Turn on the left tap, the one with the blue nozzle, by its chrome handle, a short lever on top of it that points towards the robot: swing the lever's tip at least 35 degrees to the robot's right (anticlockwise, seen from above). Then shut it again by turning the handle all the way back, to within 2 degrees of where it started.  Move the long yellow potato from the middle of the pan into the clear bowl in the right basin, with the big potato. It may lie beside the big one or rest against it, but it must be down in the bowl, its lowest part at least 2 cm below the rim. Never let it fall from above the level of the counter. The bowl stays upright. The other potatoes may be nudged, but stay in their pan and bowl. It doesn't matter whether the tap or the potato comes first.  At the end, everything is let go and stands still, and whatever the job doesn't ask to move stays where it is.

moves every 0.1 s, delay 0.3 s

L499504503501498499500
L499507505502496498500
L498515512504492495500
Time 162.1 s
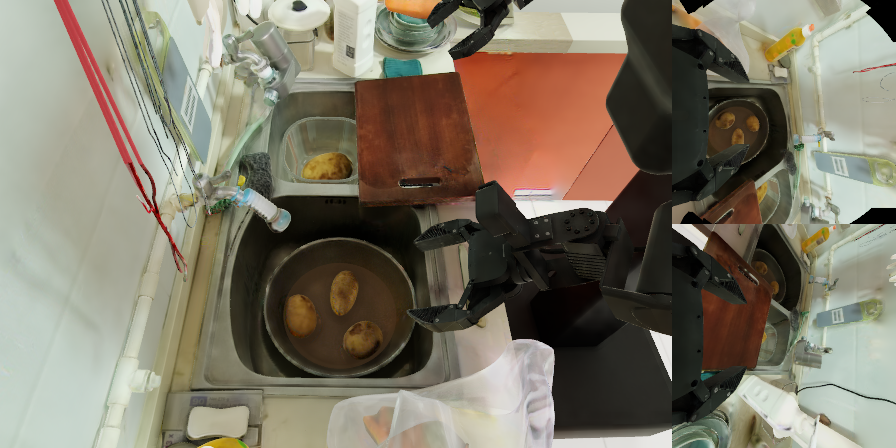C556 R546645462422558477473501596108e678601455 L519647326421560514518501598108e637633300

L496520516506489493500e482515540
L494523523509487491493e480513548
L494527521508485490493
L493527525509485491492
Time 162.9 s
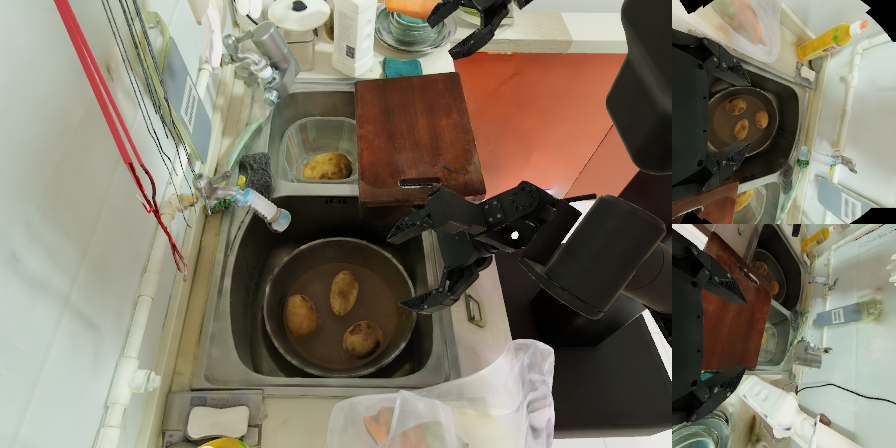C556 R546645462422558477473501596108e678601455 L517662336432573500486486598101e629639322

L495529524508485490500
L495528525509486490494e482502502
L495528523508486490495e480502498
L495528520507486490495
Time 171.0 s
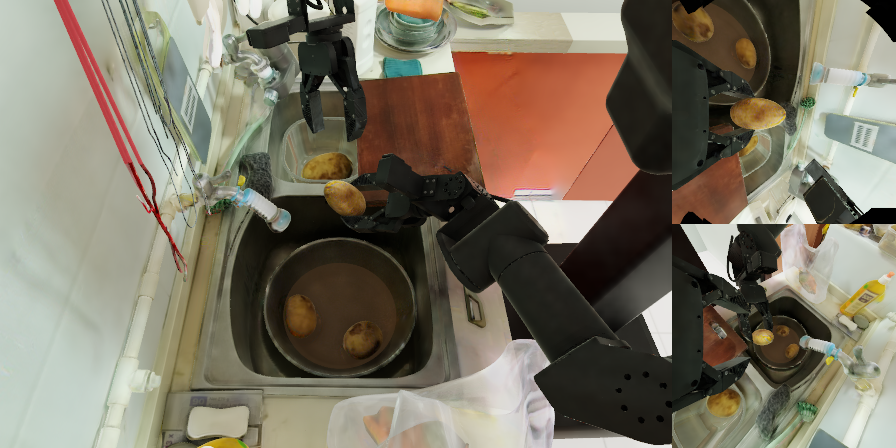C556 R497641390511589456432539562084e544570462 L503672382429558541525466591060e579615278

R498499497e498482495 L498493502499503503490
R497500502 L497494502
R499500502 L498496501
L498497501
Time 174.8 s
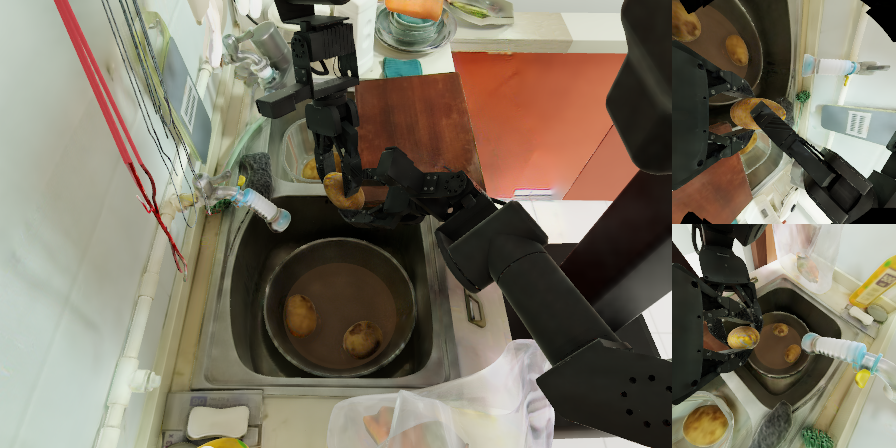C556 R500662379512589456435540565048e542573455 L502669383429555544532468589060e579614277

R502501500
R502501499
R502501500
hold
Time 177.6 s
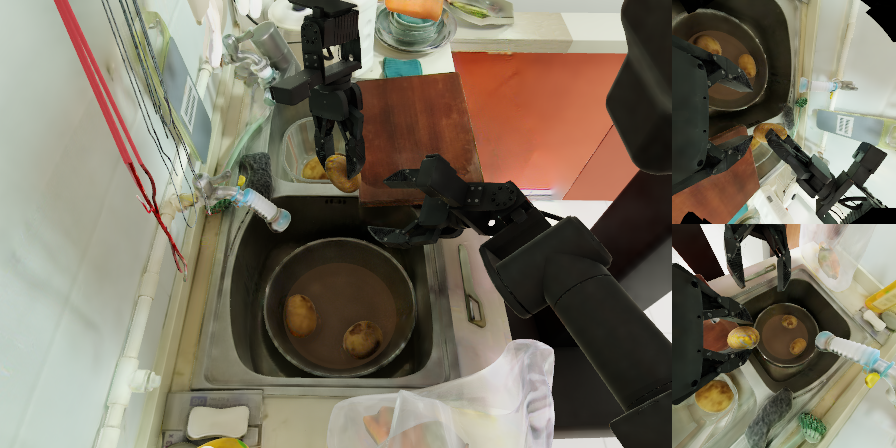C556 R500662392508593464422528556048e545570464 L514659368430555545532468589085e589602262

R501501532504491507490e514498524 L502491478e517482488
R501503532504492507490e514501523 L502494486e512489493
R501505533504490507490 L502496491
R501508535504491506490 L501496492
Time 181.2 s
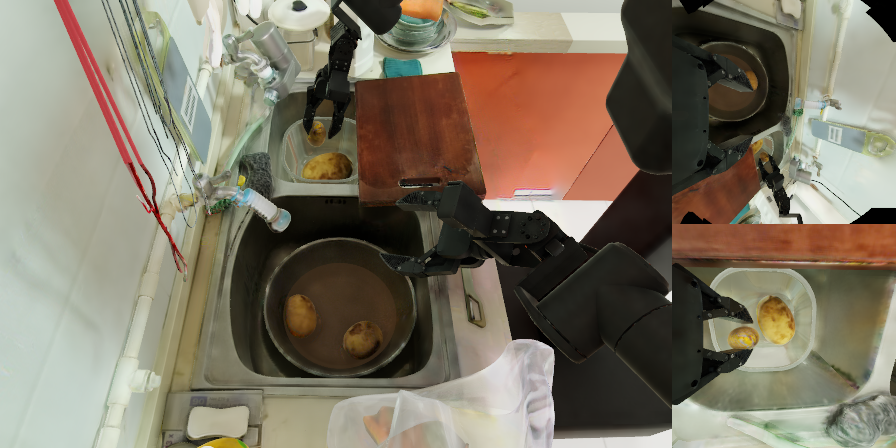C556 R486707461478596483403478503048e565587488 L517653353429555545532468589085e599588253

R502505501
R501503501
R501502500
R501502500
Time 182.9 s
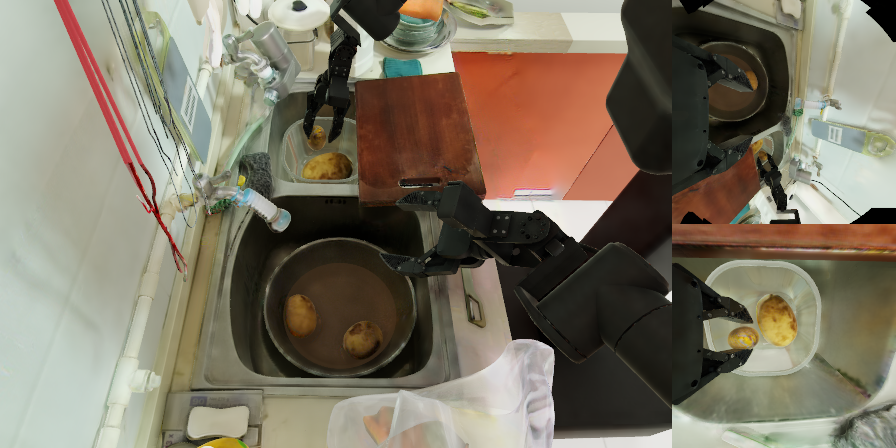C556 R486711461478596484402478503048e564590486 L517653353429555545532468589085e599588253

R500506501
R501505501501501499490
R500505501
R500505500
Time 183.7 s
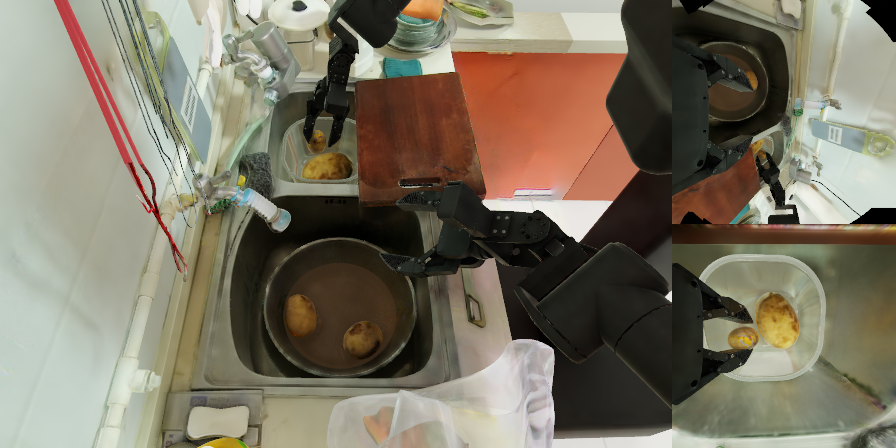C556 R486715462479597486402479503048e562593483 L517653353429555545532468589085e599588253

R498505500
R498506500
R499505500
R499504501
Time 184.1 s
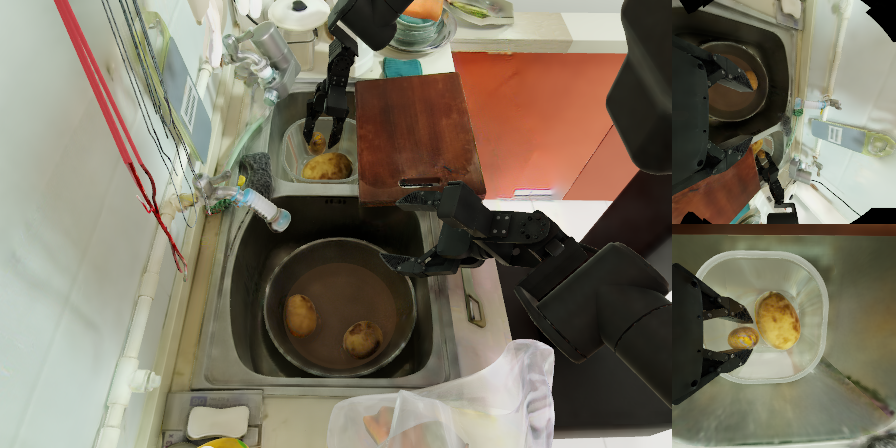C556 R486717462479597486402479503048e562594481 L517653353429555545532468589085e599588253

R499504501
R499505500
R499506501
R500506501
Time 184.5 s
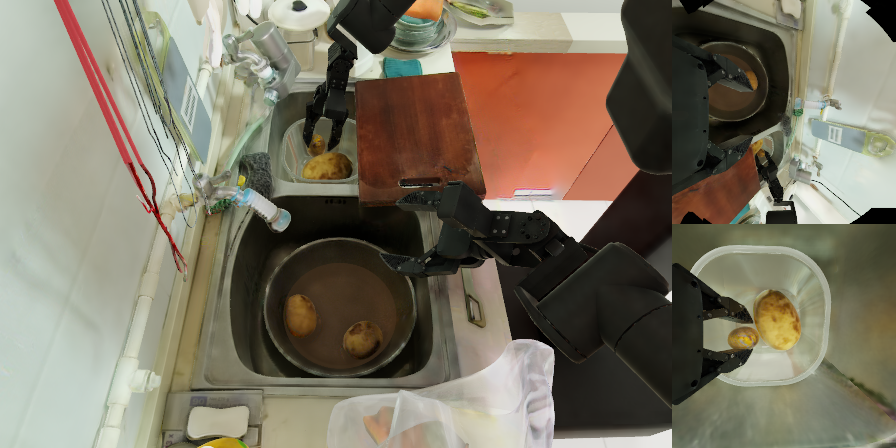C556 R486719462479597485402479503048e562596480 L517653353429555545532468589085e599588253

R502506501
R503507500
R502507500
R500500500
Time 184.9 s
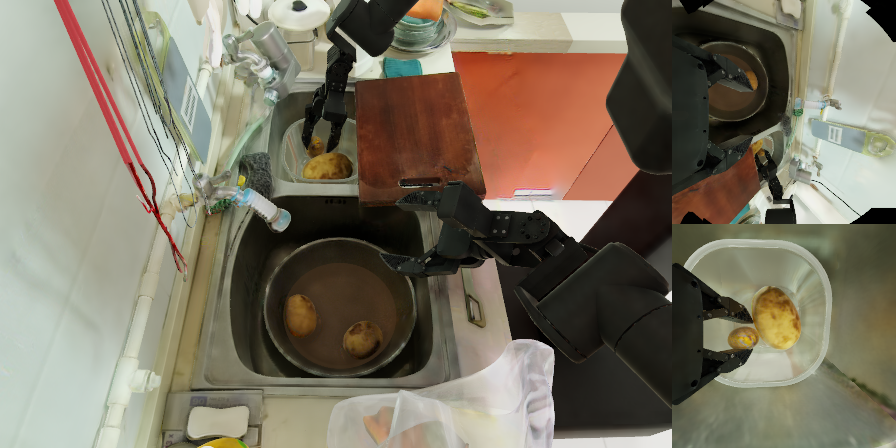C556 R485721461479597485402479504048e561597478 L517653353429555545532468589085e599588253

R500500500500500500490
hold
hold
hold
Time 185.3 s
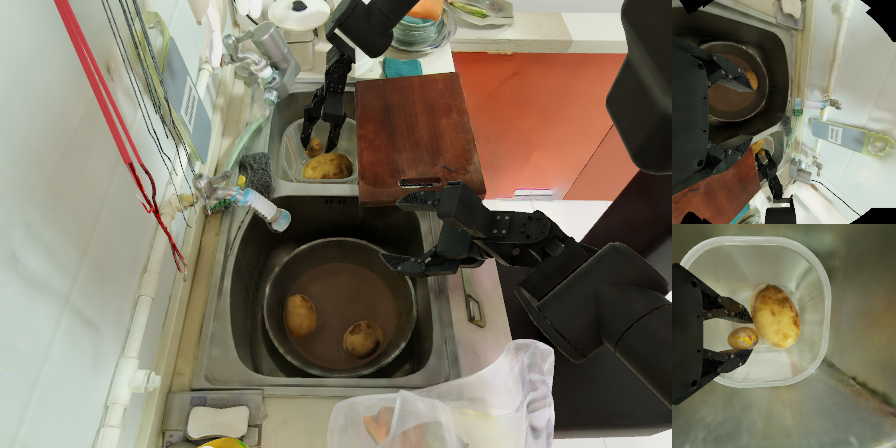C556 R484721461478596485402479504048e561598477 L517653353429555545532468589085e599588253

hold
R501501500500500500514
R501501500500500500511
R501501500500500500509
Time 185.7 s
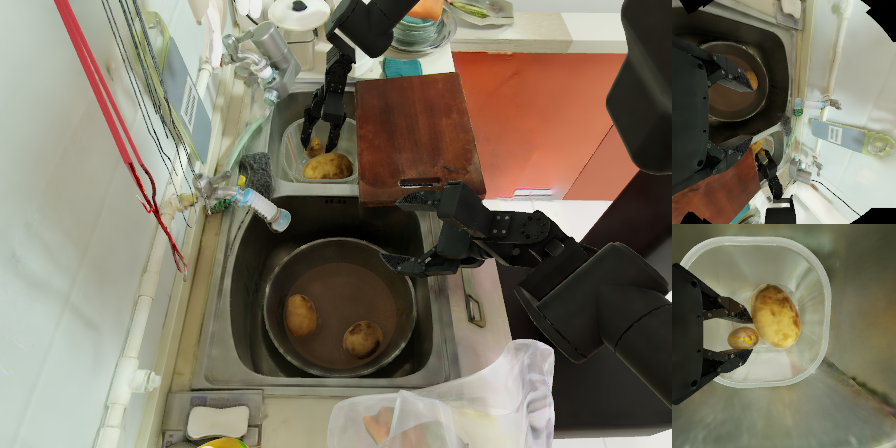C556 R484721461478596485402479504048e561598477 L517653353429555545532468589085e599588253

R501500500
hold
hold
hold
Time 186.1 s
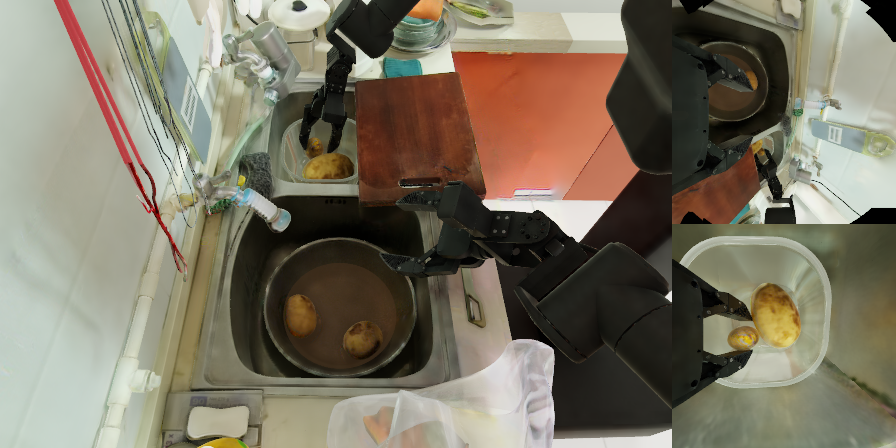C556 R484721461478596485402478504057e561598477 L517653353429555545532468589085e599588253

R500499500
R500498500
R500493500
R500488500
R502478500
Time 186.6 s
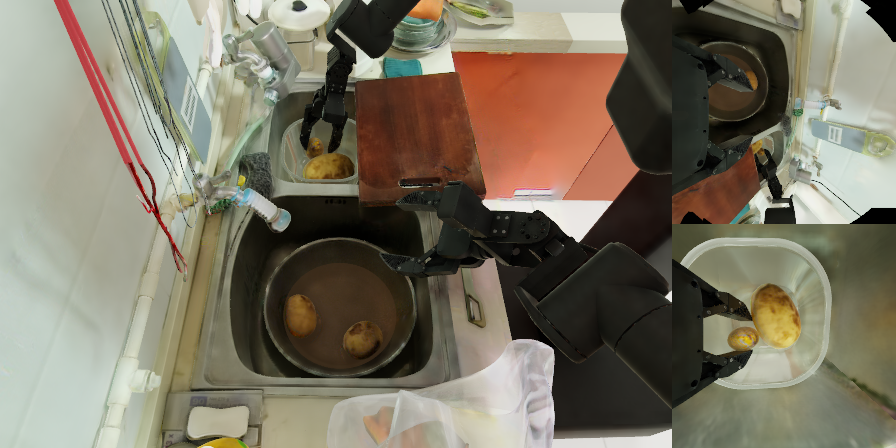C556 R485721461478596485402479504057e561598478 L517653353429555545532468589085e599588253

R504470499
R504458498
R505450497
R506443497
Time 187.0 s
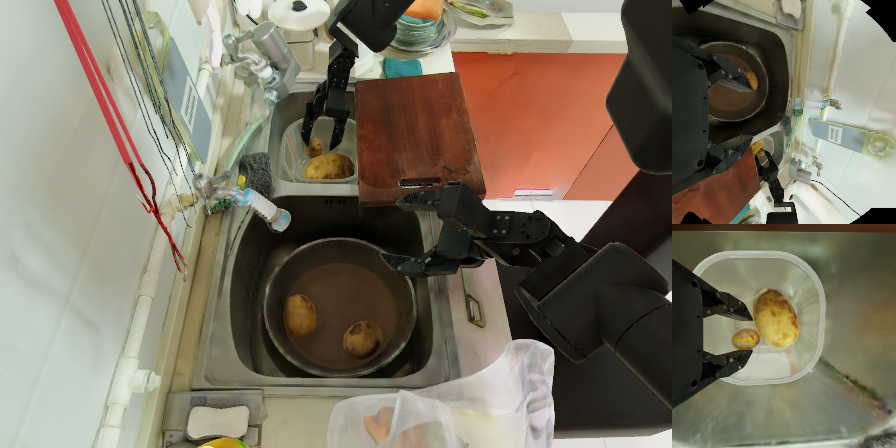C556 R486716461479597485402479504057e563593483 L517653353429555545532468589085e599588253

R507440497e524474528
R506438496e526478525
R505438493
R503442484497503503500
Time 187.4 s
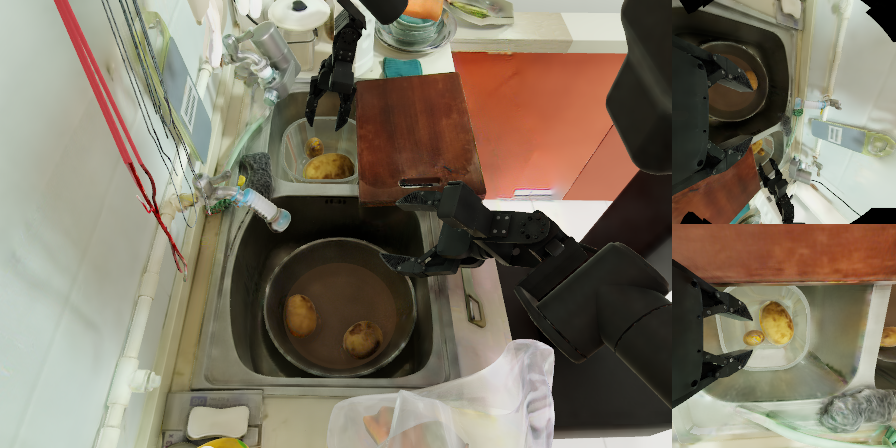C556 R490697460479597486402480504057e568581493 L517653353429555545532468589085e599588253

R500446477495505504500
R497453465492508504500
R494457458490510505500
R494460452489511506493e498502499
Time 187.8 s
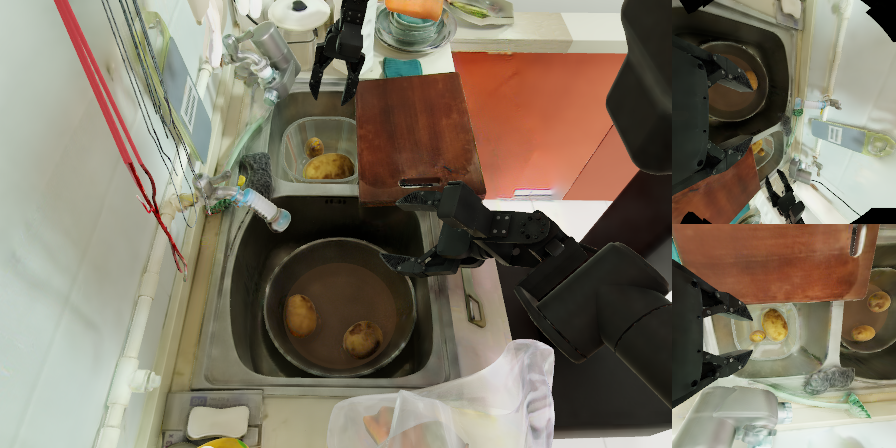C556 R493675456478596484403479508057e576574500 L517653353429555545532468589085e599588253

R494461450489511506493e495506496
R496464448488511505492
R496464449488511505495
R494465451488512506495
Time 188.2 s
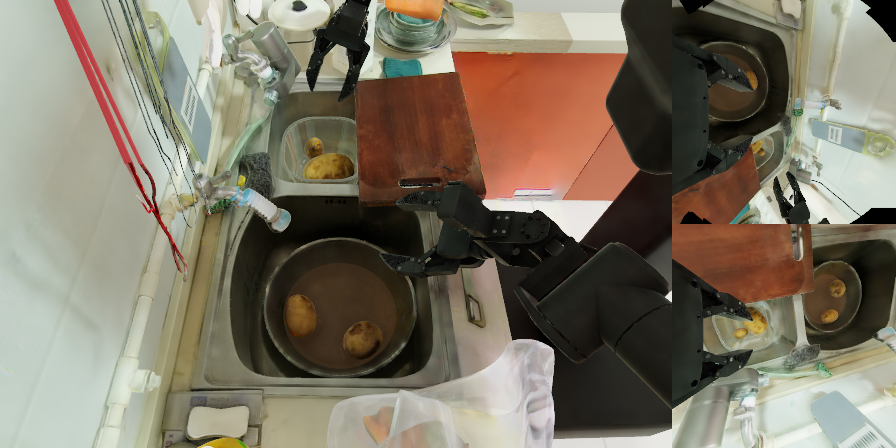C556 R491658440468591475407475526054e577572501 L517653353429555545532468589085e599588253

R493467451488512506500
R492474457490511504500
R491480463491509504500e485520484
R490485471492508503500e489520486
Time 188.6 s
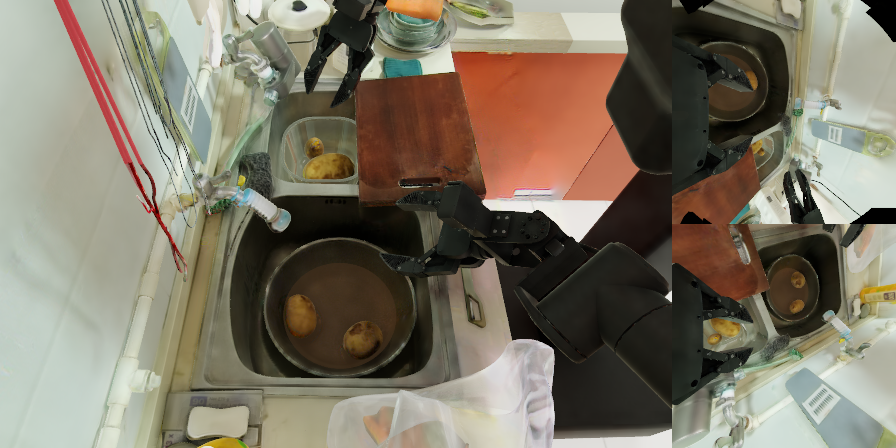C556 R489644420456584467416474547047e572574497 L517653353429555545532468589085e599588253

R492488471490509503500
R489486469490510504500
R491488471491509503500
R491487471491509502495
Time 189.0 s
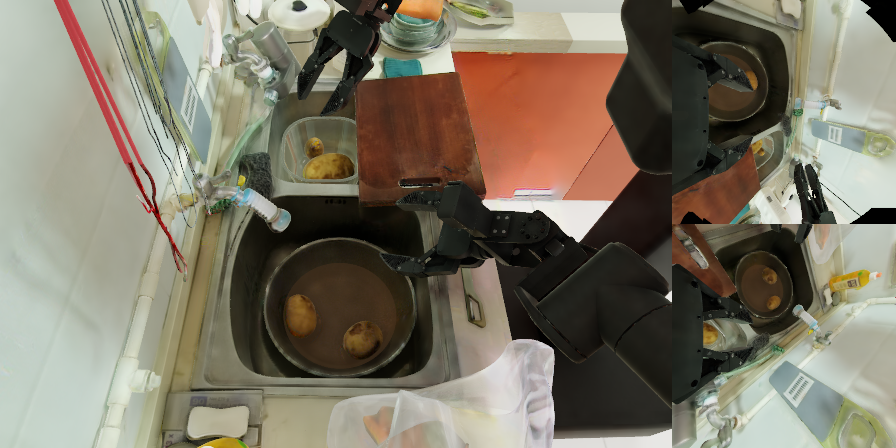C556 R486636406446576464425476561046e566581492 L517653353429555545532468589085e599588253

R490486470491510503495
R491488471492509503500
R492489470491508503500e491522478
R490487469490509503500e492524474
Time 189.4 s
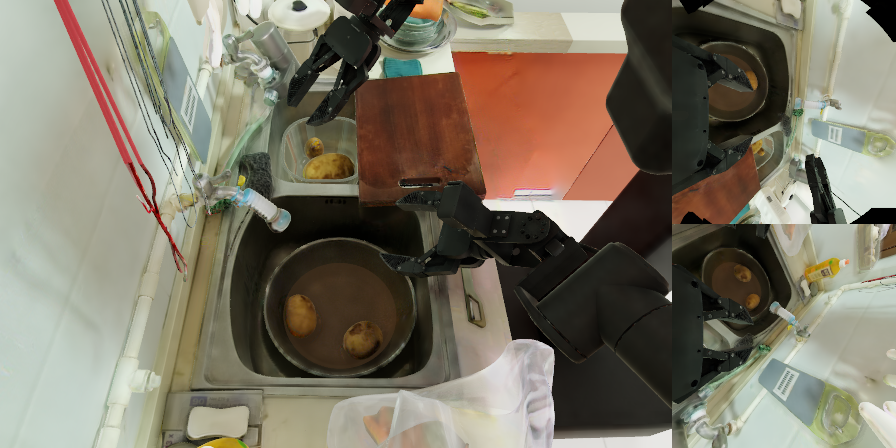C556 R481630395437569463436481574044e562587486 L517653353429555545532468589085e599588253

R491489471491509502500
R490490471492509503500
R488491471492509503500
R490495473492507502500
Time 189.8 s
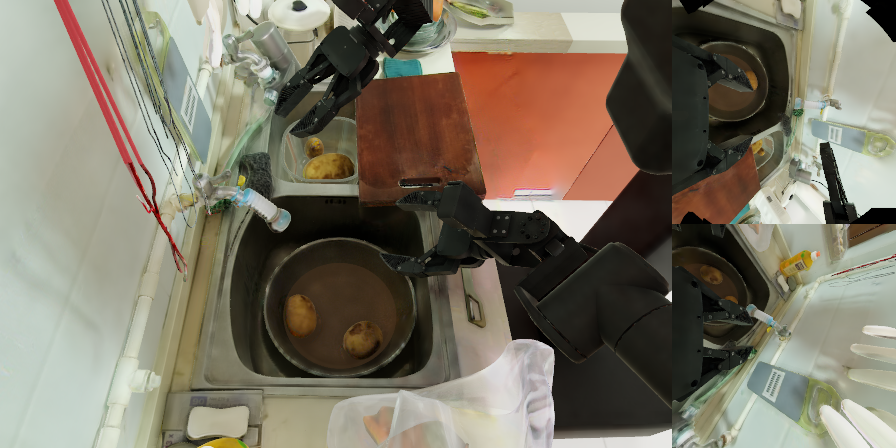C556 R477625383429561464447488584041e558594477 L517653353429555545532468589085e599588253

R489500479494505501495
R489503485496504501495
R491504488497503501500
R493504490498503500500
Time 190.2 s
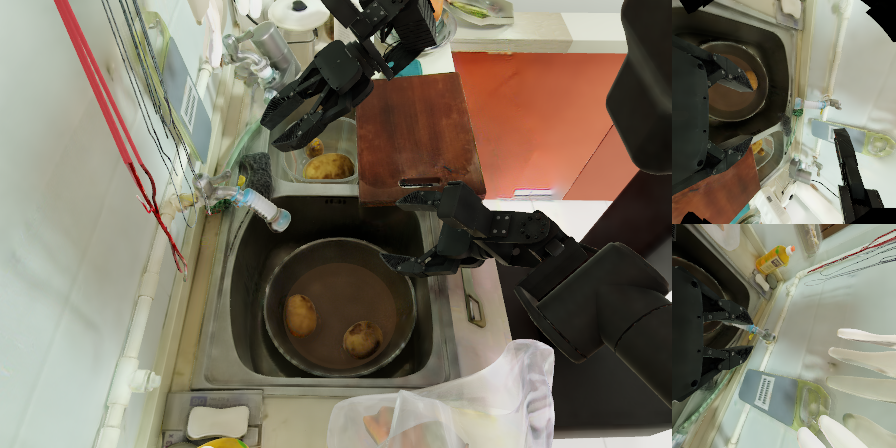C556 R472621373423553466457495590041e555599467 L517653353429555545532468589085e599588253

R494504492
R496502495499501500500
R496501497e502506494
R496502496499501501500e501507493
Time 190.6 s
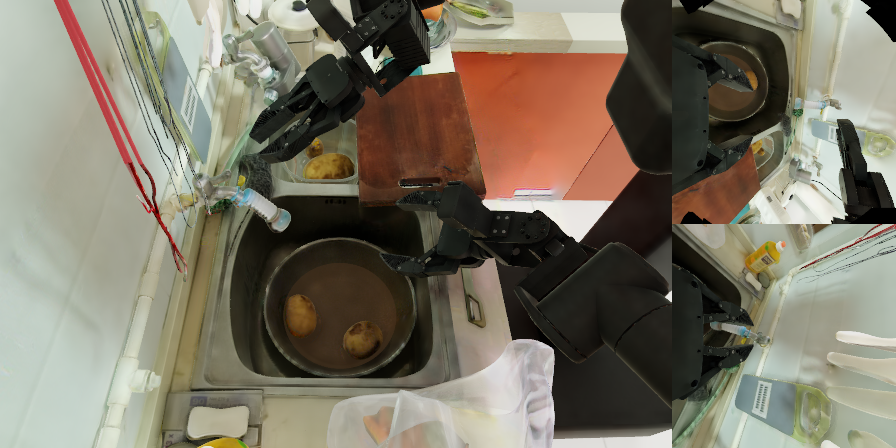C556 R469622368421551467461499592037e554602462 L517653353429555545532468589085e599588253

R496504496
R496504497
R496503497499501500500
R497502497
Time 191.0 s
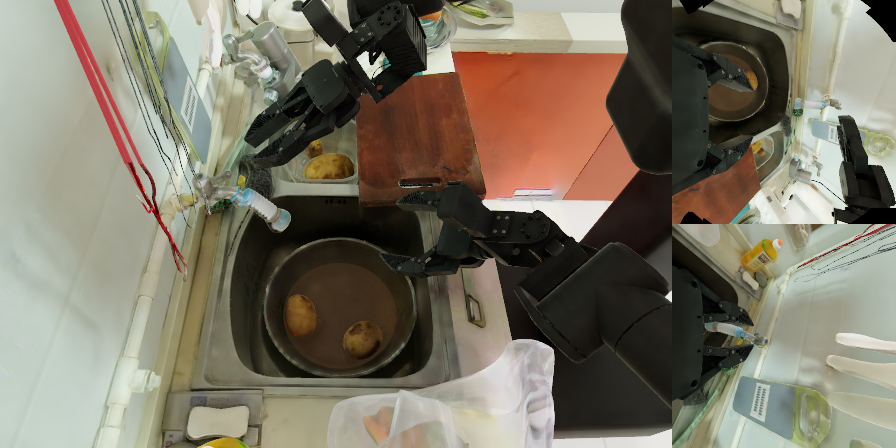C556 R467622367420550468462499593037e554603459 L517653353429555545532468589085e599588253

R499502498
R500502499
hold
hold
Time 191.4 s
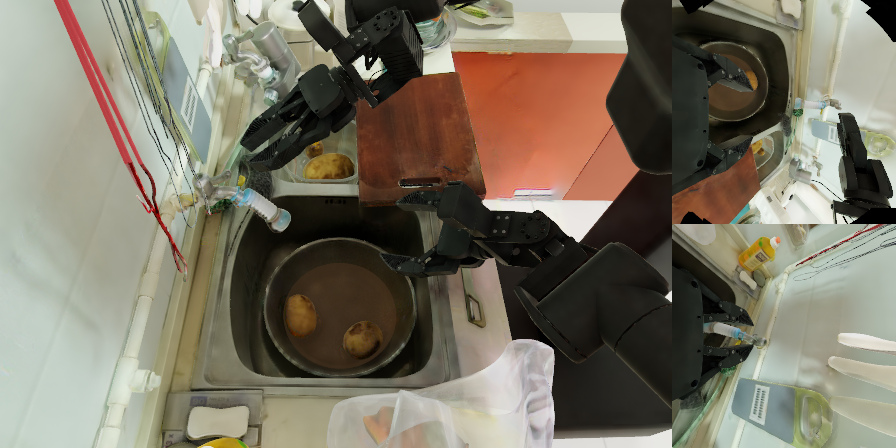C556 R465623366419550468463500593037e554604458 L517653353429555545532468589085e599588253

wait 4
R494504498500500500494
R488509496500500500494
R483512494500500500493
R481510493500500500495
R481509494
R482508494
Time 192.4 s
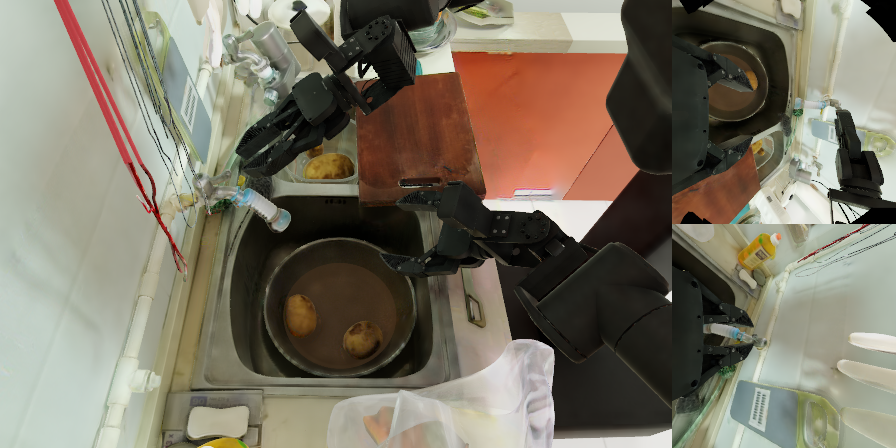C556 R462626364420550468463500593032e553604456 L517653353429555545532468589085e599588253

R489505500
R495501505
R497499510
R498498512
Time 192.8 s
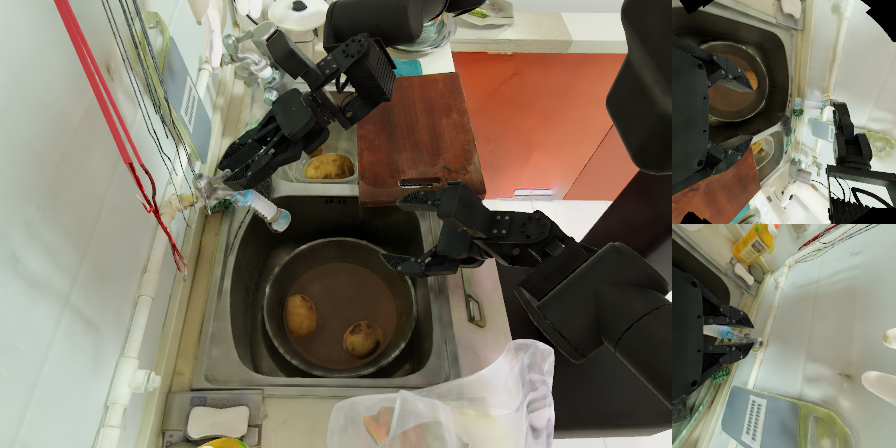C556 R456630362420550468463501593028e552604452 L517653353429555545532468589085e599588253

R497497513
R495498514
R495498511
R494498510
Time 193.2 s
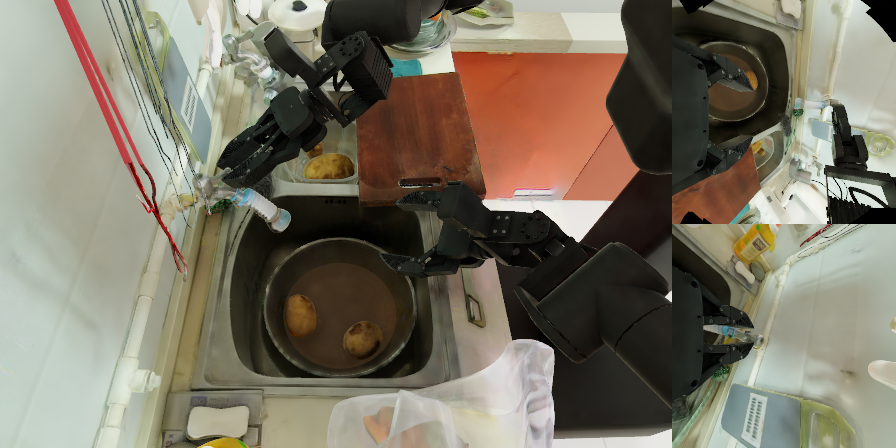C556 R455631364420550467462501593028e552603454 L517653353429555545532468589085e599588253

R493498508
R492498509
R492497509
R492497509
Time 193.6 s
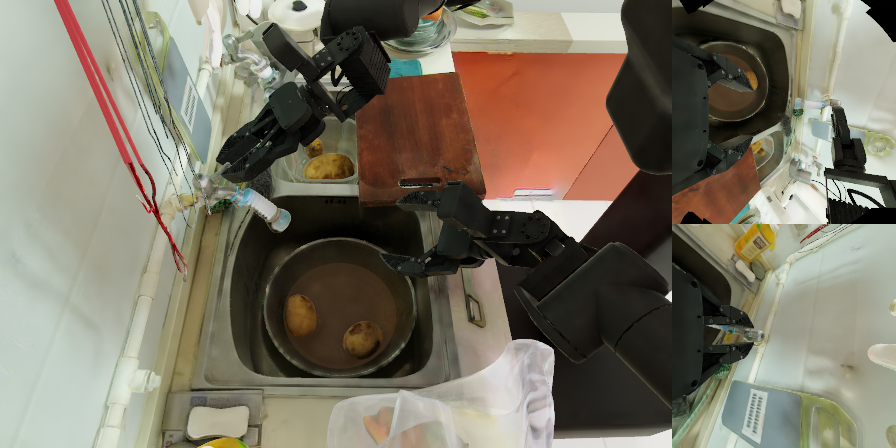C556 R455631366420550467462501593028e553603456 L517653353429555545532468589085e599588253

R491496509
R492496509
R493496509
R494496508
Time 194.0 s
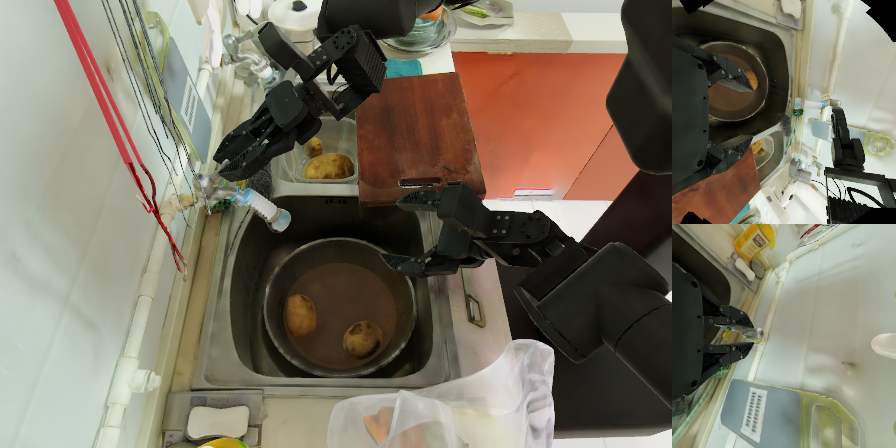C556 R453631367420550466462501592028e552603456 L517653353429555545532468589085e599588253

R494496508
R494496508
R495497506
R497497504
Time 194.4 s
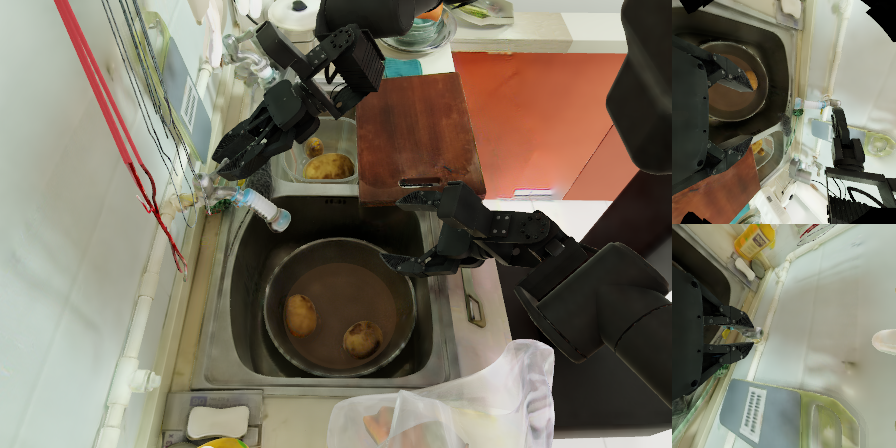C556 R453631368421551466462501592028e552602456 L517653353429555545532468589085e599588253

R498498502
R498498501
R499498500
hold
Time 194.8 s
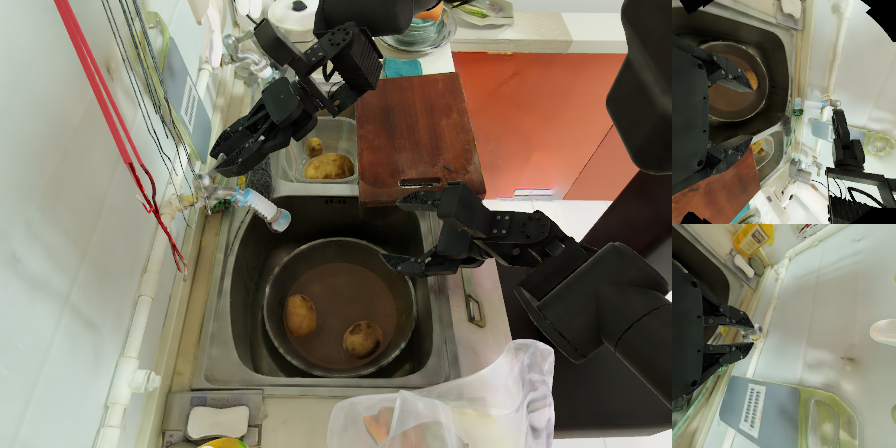C556 R452631369420550467463501593028e552602456 L517653353429555545532468589085e599588253

hold
hold
hold
hold
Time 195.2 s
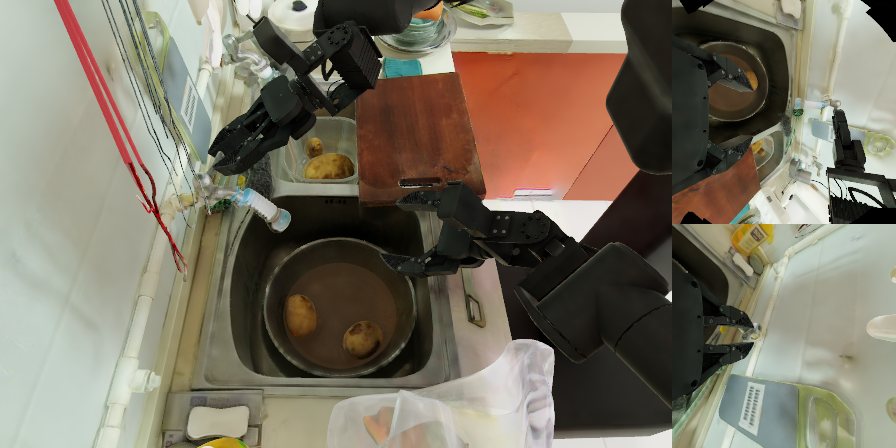C556 R451631370420550468463500593028e552602456 L517653353429555545532468589085e599588253

R502500496
R504500493
R507501490
R512502487
R514503485
R516506484
R513507483
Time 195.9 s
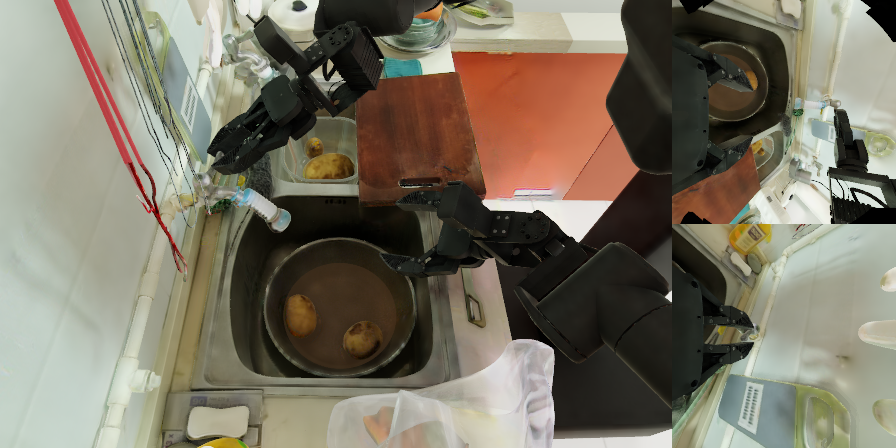C556 R451629369419549469465500594028e552602455 L517653353429555545532468589085e599588253

R512507480
R510506482
R509506484
R508506486
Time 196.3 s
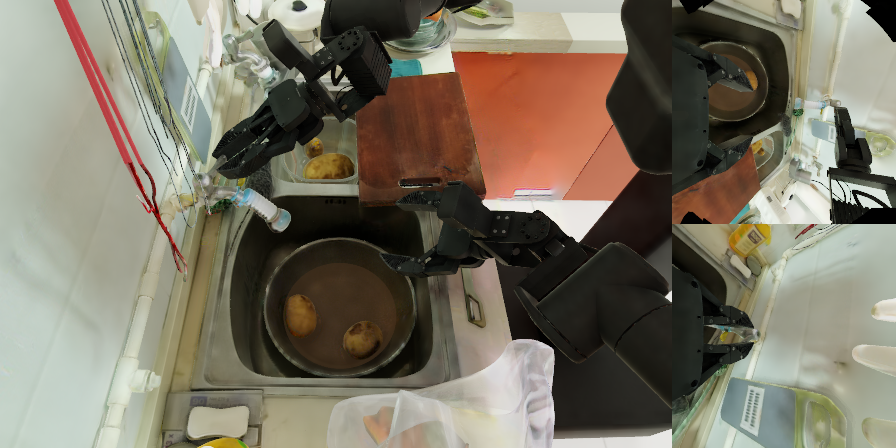C556 R454629366418549470466499594028e552603454 L517653353429555545532468589085e599588253

R507506486
R507505487
R508505487
R508505487
